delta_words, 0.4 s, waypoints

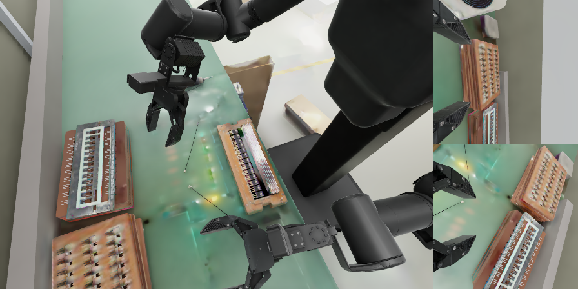R -168 557 351, -35 84 -41, -73 4 68, 75. L -40 536 24, -95 26 -17, -18 -2 98, 108. Camera 724, 0 86 50, 100 0 0

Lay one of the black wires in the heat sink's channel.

R right 71 down 29 away 54 tipaway 29 ccw 31 tipright 13 close 47
